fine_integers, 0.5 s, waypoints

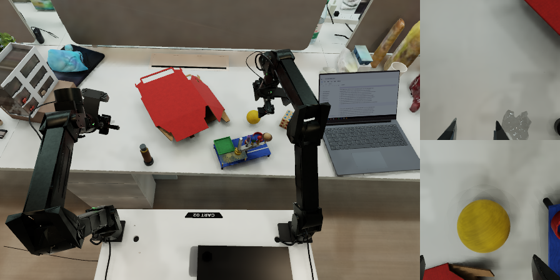R 459 -201 93, 0 12 -99, -100 -7 0, 84. L 307 354 192, 60 2 -80, -14 -98 -14, 30. Camera -177 4 869, 53 -1 -85, 0 -100 2
45908,-20076,9291,-22299,20821,1327,8388,30710,35408,19215,-28903,2754,-9598,2999

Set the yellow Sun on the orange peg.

45812,-20025,9238,-22281,20837,1320,8409,31907,38609,17415,-29652,124,-10712,3024
